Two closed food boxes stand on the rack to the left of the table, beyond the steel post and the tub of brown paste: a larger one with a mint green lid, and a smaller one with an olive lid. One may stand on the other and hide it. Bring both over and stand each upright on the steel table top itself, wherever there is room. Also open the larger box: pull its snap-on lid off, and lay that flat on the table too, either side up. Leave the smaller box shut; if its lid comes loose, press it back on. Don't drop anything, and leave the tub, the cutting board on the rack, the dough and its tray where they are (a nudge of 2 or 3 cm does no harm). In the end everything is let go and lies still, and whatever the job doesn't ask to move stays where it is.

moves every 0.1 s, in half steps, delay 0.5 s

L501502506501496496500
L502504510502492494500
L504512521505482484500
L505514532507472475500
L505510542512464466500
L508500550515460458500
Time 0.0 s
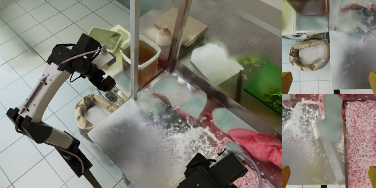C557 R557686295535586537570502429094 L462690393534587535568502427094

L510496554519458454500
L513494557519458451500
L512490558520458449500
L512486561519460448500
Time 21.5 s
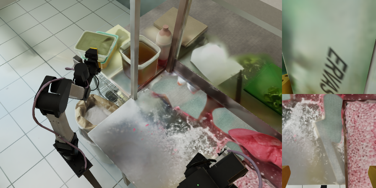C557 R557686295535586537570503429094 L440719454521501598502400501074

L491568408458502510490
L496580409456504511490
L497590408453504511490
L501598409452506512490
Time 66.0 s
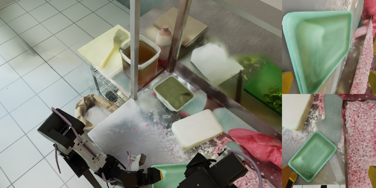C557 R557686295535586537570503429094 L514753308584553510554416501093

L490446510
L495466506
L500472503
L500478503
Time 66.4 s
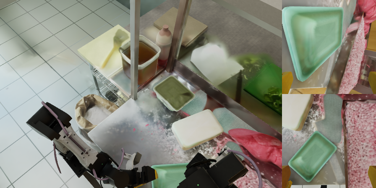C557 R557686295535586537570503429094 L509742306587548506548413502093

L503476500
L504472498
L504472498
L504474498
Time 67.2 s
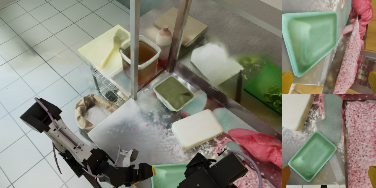C557 R557686295535586537570503429094 L507738307587549509549413501093

hold
hold
hold
hold
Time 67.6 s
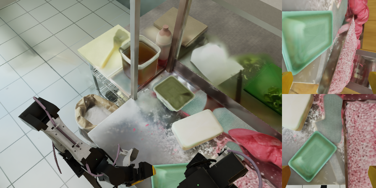C557 R557686295535586537570503429094 L508736307587548508548412502093

hold
hold
hold
hold
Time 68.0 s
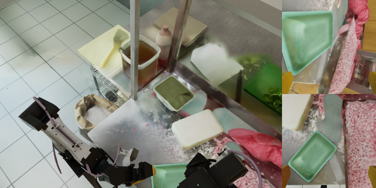C557 R557686295535586537570503429094 L508736307587548508548412502093

hold
hold
hold
hold
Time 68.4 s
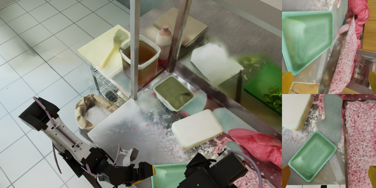C557 R557686295535586537570503429094 L508736307587548508548412502093

done
